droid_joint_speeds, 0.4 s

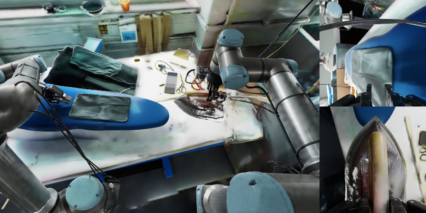R joints 91 -99 107 -98 -90 89, 416 -164 268, 0 0 -100, 100 3 0, 30. L joints 123 -66 92 -71 -135 54, 420 512 179, -2 -87 -50, 1 50 -87, 26. Camera -126 40 972, 56 2 -83, 5 -100 1

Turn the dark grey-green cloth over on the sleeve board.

[0.00, 0.00, 0.00, 0.00, 0.00, 0.00, 1.00, 0.05, 0.03, -0.15, 0.13, 0.04, 0.04, 0.70]
